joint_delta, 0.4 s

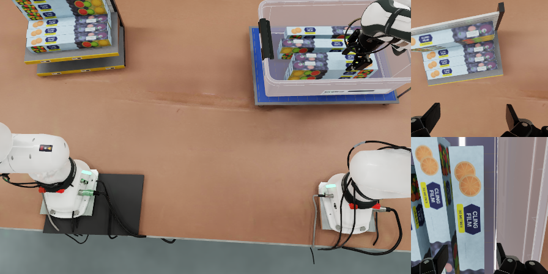R joints -6 -9 4 -140 16 129 74, 456 -500 210, -3 19 -98, -100 -8 1, 69. L joints 2 -5 -8 -90 2 88 -4, 532 495 518, 5 3 -100, 0 -100 -3, 89. Camera -196 -1 1142, 33 1 -94, 5 -100 0

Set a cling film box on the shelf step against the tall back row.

R508513506491520528503499
